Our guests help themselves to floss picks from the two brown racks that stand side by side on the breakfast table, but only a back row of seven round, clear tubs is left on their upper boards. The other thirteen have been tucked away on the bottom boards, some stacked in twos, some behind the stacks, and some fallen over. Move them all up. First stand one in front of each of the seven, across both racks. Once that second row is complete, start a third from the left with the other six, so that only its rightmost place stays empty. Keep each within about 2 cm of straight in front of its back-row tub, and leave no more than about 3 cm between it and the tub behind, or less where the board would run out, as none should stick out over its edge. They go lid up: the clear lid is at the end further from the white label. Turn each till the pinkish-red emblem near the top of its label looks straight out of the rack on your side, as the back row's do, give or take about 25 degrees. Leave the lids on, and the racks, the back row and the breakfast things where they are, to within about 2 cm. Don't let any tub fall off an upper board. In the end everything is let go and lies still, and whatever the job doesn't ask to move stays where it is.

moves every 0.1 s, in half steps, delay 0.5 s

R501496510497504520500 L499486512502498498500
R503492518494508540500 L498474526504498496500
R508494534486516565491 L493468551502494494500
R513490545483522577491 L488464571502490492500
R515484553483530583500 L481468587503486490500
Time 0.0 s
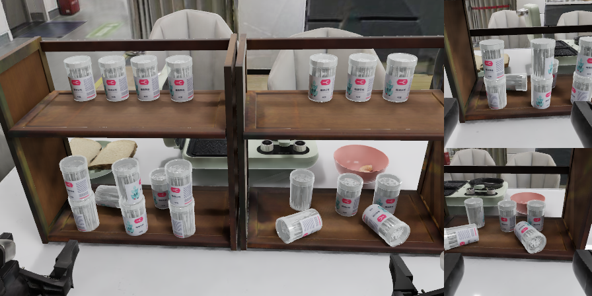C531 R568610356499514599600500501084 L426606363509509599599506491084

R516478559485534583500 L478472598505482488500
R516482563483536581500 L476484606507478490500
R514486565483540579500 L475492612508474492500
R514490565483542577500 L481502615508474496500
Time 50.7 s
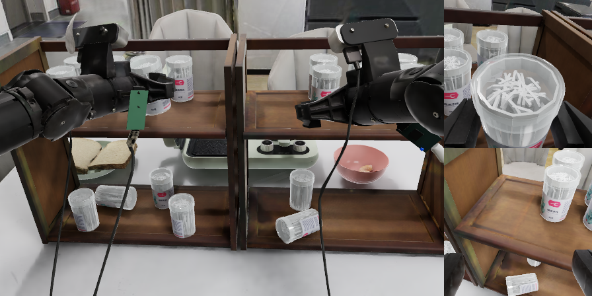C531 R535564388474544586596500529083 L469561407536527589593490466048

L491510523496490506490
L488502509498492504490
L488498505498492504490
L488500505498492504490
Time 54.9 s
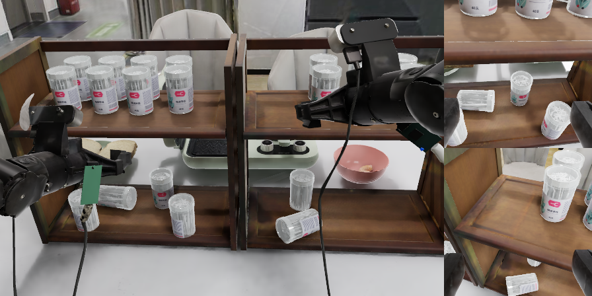C531 R535564388474544586596500529083 L441592397518539590598495482083

L452614533489462513500
L474592532487478511500
L487550523492490506500
L493518516500494504500
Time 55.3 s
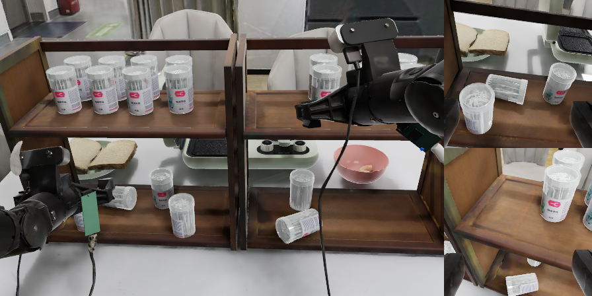C531 R535564388474544586596500529083 L429609401501536593600492502083

L492500508506494502500
L490498507506494502500
L492498504506494502500
L492498504506496502500
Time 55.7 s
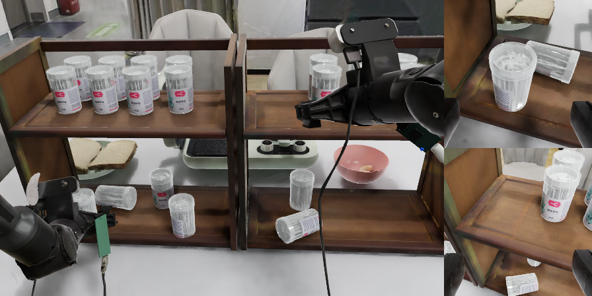C531 R535564388474544586596500529083 L423627405482544588598499520083

L492496504504496500500
L494498502
hold
hold
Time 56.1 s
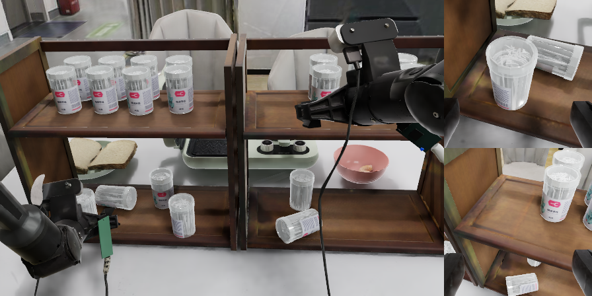C531 R535564388474544586596500529083 L423630406481545587598500521083

hold
hold
L497508522502500500500
L495514546
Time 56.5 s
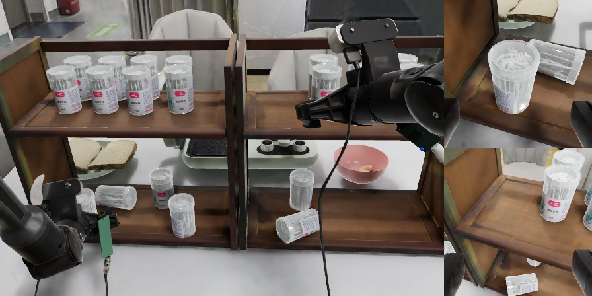C531 R535564388474544586596500529083 L422630406480544588598500522083

L488522563
L484528569
L484526561
L485520553
L490508535502502500484
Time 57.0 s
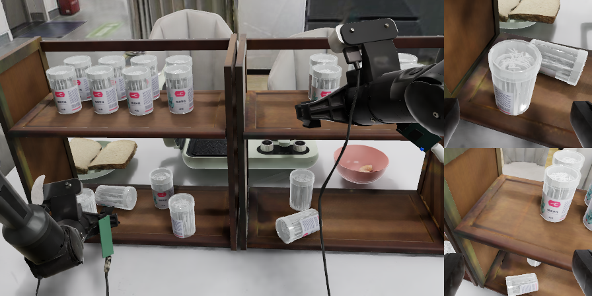C531 R535564388474544586596500529083 L422631408479544588597500523083

L495498520502500500484
L499492510502500502492
L498490506
L498490502
